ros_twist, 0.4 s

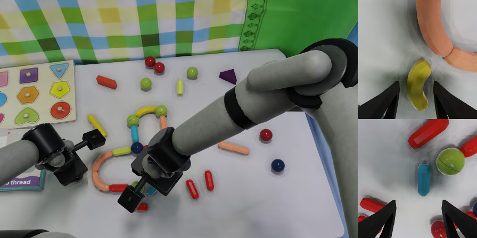R 277 65 62, -1 1 -100, 68 74 1, 54. L 334 285 19, 0 -1 -100, -84 -55 0, 39. Camera 43 40 830, 46 -5 -89, -11 -99 0

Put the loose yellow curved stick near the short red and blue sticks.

right_twist: {linear: {x: 0.048, y: -0.127, z: 0.046}, angular: {x: 0.00, y: -0.01, z: 0.04}}
right_gripper: {position: 0.058}
left_twist: {linear: {x: 0.001, y: 0.001, z: -0.001}, angular: {x: -0.02, y: 0.01, z: 0.01}}
left_gripper: {position: 0.011}
